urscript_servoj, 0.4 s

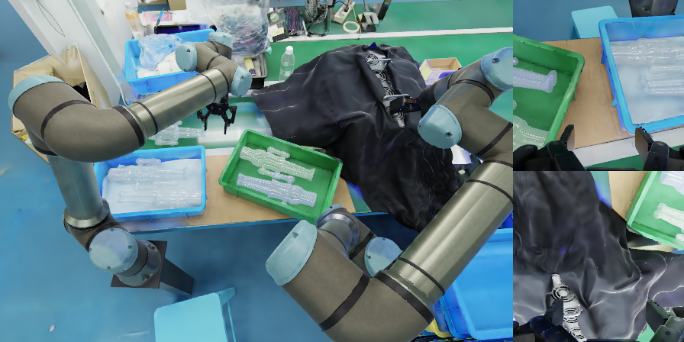R joints 46 -126 111 -94 -71 -40, 375 -440 406, 45 3 -89, 0 100 3, 88. L joints 53 -69 83 -79 -101 -32, 451 142 191, -45 11 -88, 7 99 9, 68. Camera -165 -13 1011, 48 0 -88, 3 -100 2
servoj([0.7980, -2.1970, 1.9364, -1.6490, -1.2378, -0.6904]) # right
rq_move(0) # right
servoj([0.9169, -1.2117, 1.4571, -1.3793, -1.7689, -0.5513]) # left
rq_move(58) # left

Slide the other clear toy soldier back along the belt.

servoj([0.9406, -1.1520, 1.4332, -1.3848, -1.4694, 0.1330]) # left
